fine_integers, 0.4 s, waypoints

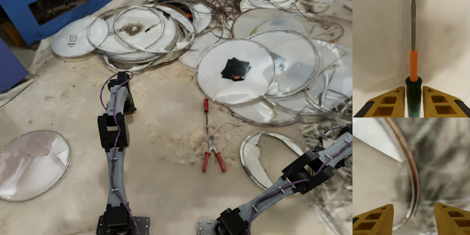R 261 -609 70, 0 1 -100, -25 -97 -1, 42. L 549 258 24, 18 4 -98, 94 30 19, 15. Camera -116 -5 945, 56 1 -83, 3 -100 1
26143,-60927,7016,-31062,3987,85,4167,54856,25792,2383,17778,24309,2192,1462

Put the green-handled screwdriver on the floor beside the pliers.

26146,-60929,7026,-31078,3990,93,4197,49443,20899,6688,21766,20898,1790,0
